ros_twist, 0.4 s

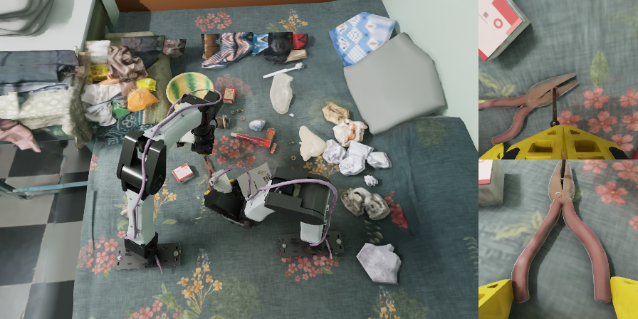R 214 27 13, 73 30 -61, 40 -92 2, 70. L 336 67 79, -1 2 -100, 99 -16 -1, 0. Camera -169 -22 981, 45 -3 -89, -7 -100 -1

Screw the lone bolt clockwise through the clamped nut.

right_twist: {linear: {x: 0.000, y: 0.000, z: 0.000}, angular: {x: 0.00, y: 0.00, z: 0.00}}
right_gripper: {position: 0.068}
left_twist: {linear: {x: 0.001, y: 0.005, z: 0.000}, angular: {x: -0.10, y: -0.01, z: -1.26}}
left_gripper: {position: 0.000}
